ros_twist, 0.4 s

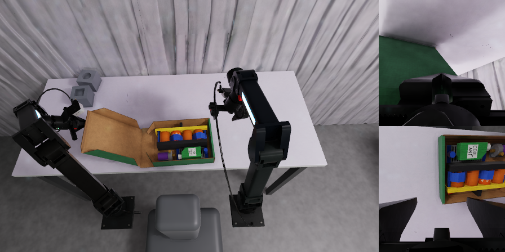R 327 -180 222, 1 21 -98, -4 98 21, 80. L 339 403 181, 35 -67 -65, 89 46 1, 0. Camera -159 -43 1004, 50 1 -87, -1 -100 -2

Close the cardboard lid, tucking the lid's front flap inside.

right_twist: {linear: {x: 0.000, y: 0.000, z: 0.000}, angular: {x: 0.00, y: 0.00, z: 0.00}}
right_gripper: {position: 0.080}
left_twist: {linear: {x: 0.009, y: -0.142, z: 0.083}, angular: {x: -0.13, y: -0.07, z: -0.10}}
left_gripper: {position: 0.000}
